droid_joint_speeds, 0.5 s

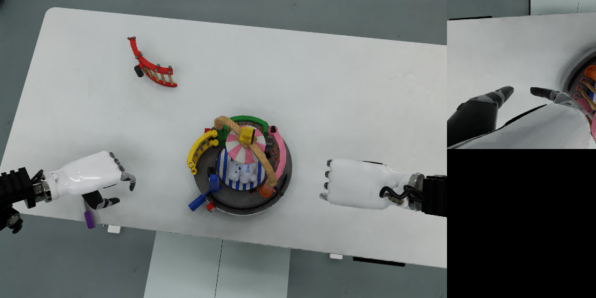R joints 134 -44 -74 106 -108 -30 27, 304 -215 109, -7 -9 -99, 8 99 -9, 21, tips -25 136 200, -32 175 214, -39 127 163, -60 130 156, -82 134 150. L joints -46 67 4 -93 97 17 -27, 284 243 21, -34 -44 -83, 73 -68 7, 31, tips 28 113 189, 30 180 200, 37 127 148, 58 132 142, 80 136 135. Camera 184 -1 773, 29 4 -96, 9 -100 -1

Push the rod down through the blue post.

[0.00, 0.00, 0.00, 0.00, 0.00, 0.00, 0.00, 0.73, 0.000, 0.000, 0.000, 0.000, 0.000, 0.000, 0.000, 0.000, 0.000, 0.000, 0.000, 0.000, 0.000, 0.000, 0.000, 0.67, 0.17, -0.65, 0.08, 0.73, 0.34, -0.11, 0.60, 0.000, 0.000, 0.000, 0.000, 0.000, 0.000, 0.000, 0.000, 0.000, 0.000, 0.000, 0.000, 0.000, 0.000, 0.000]
